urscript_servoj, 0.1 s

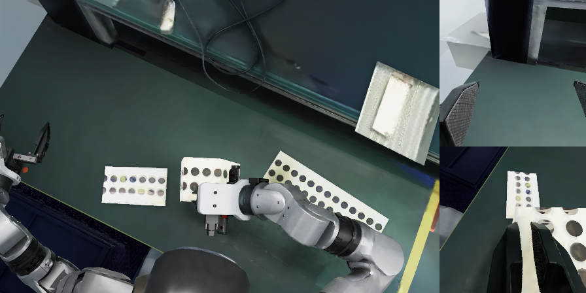R joints -64 -46 40 -39 53 57 32, 183 54 165, -7 79 -61, 97 19 14, 9. L joints -3 34 68 -21 -10 55 -59, 238 392 182, 96 5 -26, 6 -100 1, 82. Camera 101 -6 959, 22 5 -97, 24 -97 0
servoj([-1.1110, -0.7969, 0.6968, -0.6755, 0.9321, 0.9886, 0.5558]) # right
rq_move(227) # right
servoj([-0.0499, 0.6014, 1.1799, -0.3650, -0.1766, 0.9638, -1.0369]) # left
rq_move(0) # left

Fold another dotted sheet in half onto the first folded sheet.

servoj([-1.0995, -0.7238, 0.7469, -0.6771, 0.9150, 1.0208, 0.4742]) # right
rq_move(255) # right
